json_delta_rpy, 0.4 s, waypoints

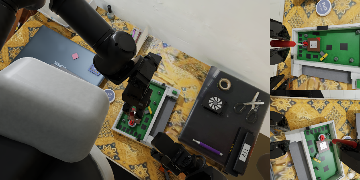R 230 -166 77, 8 49 -87, 100 -6 6, 23. L 259 -33 129, -26 -6 -96, 20 -98 0, 15. Camera 110 -155 977, 26 19 -95, 60 -80 0

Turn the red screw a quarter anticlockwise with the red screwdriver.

{"right": {"position": {"x": 2.0, "y": 6.9, "z": -2.7}, "rotation": {"roll": 5.6, "pitch": 2.9, "yaw": -6.0}, "grip": 0.26}, "left": {"position": {"x": -3.4, "y": -0.7, "z": -13.0}, "rotation": {"roll": 0.1, "pitch": 0.6, "yaw": -1.0}, "grip": 0.00}}
